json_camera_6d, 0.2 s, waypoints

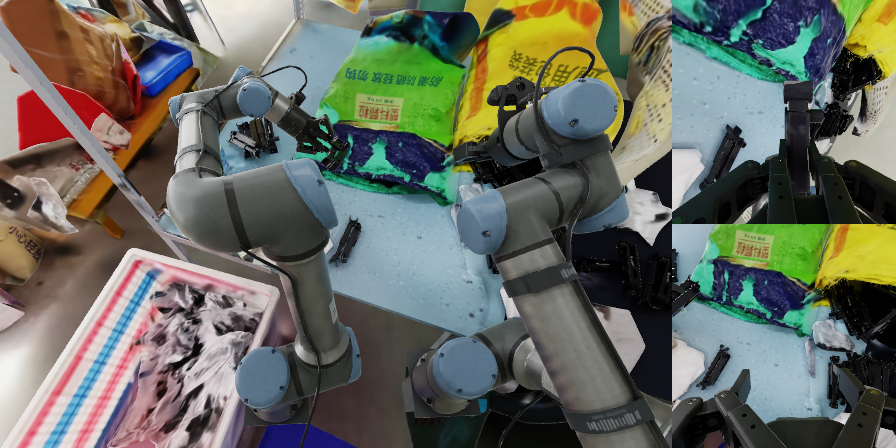R 303 -137 762, -2 2 100, 100 -6 2, 88. L -8 -214 1042, 76 46 46, 65 -55 -52, 22. Camera 1013, -2 -51 -86
{"right": {"position": [0.303, -0.137, 0.762], "rotation": [-0.056, -0.998, 0.022, 0.998, -0.055, 0.020], "gripper": 0.088}, "left": {"position": [-0.008, -0.214, 1.042], "rotation": [-0.011, -0.696, 0.718, 0.649, -0.551, -0.524], "gripper": 0.022}}

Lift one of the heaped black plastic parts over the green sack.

{"right": {"position": [0.303, -0.137, 0.762], "rotation": [-0.056, -0.998, 0.022, 0.998, -0.055, 0.020], "gripper": 0.088}, "left": {"position": [0.032, -0.176, 1.007], "rotation": [-0.005, -0.688, 0.726, 0.622, -0.570, -0.536], "gripper": 0.000}}
